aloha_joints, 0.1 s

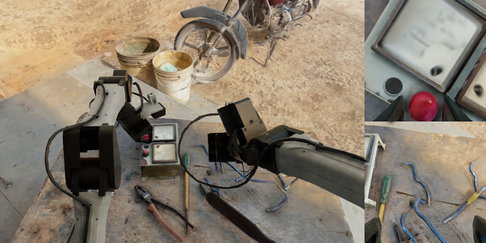R joints 29 87 63 -24 19 21, 385 -83 181, 71 2 -70, 1 -100 -1, 85. L joints -3 147 138 -69 20 53, 538 147 70, 18 -35 -92, -85 -53 3, 35. Camera -117 72 737, 73 -5 -68, -6 -100 0
[-0.049, 2.565, 2.401, -1.198, 0.341, 0.919, 0.36, 0.501, 1.511, 1.096, -0.423, 0.328, 0.362, 0.87]

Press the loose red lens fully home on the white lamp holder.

[-0.046, 2.496, 2.379, -1.188, 0.346, 0.920, 0.38, 0.501, 1.511, 1.096, -0.423, 0.328, 0.362, 0.86]
